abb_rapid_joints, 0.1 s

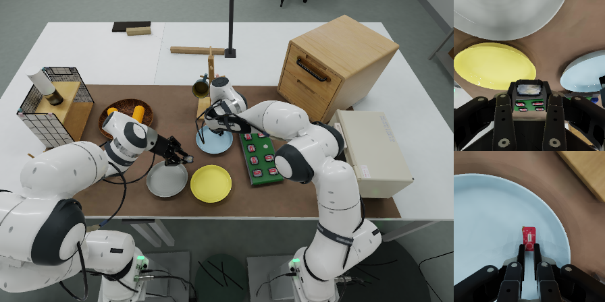R joints 26 37 6 -87 -7 123 -3, 599 -2 18, 0 0 -100, 66 -76 0, 13. L joints -6 -17 -13 -151 -60 129 -66, 389 153 117, 2 -65 -76, 100 3 0, 37. Camera -156 -12 1037, 53 -2 -85, -1 -100 2
T_ROB_R: MoveAbsJ [25.6,37.1,6.2,-86.6,-7.4,123.3,-3.3], vmax, fine, tool0;
T_ROB_R: g_MoveTo 12.8;
T_ROB_L: MoveAbsJ [-5.7,-17.2,-12.9,-151.2,-60.2,128.9,-65.7], vmax, fine, tool0;
T_ROB_L: g_MoveTo 36.8;

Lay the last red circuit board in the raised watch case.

T_ROB_R: MoveAbsJ [25.7,36.3,6.1,-87.8,-7.8,123.4,-3.0], vmax, fine, tool0;
T_ROB_R: g_MoveTo 0.0;
T_ROB_L: MoveAbsJ [-5.7,-16.9,-13.0,-150.8,-60.1,129.0,-65.6], vmax, fine, tool0;
T_ROB_L: g_MoveTo 0.0;
